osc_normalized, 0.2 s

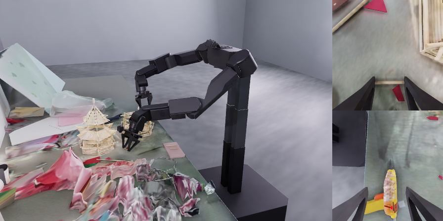R 414 -307 62, -2 39 -92, 100 3 -1, 59. L 657 155 14, 46 18 -87, 38 -93 1, 45. Camera 997 1682 791, -33 -88 -34, -94 35 0

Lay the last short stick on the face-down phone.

[0.000, 0.000, 0.000, 0.000, 0.000, 0.000, -0.19, 0.004, 0.000, 0.012, 0.004, -0.004, -0.004, 0.34]
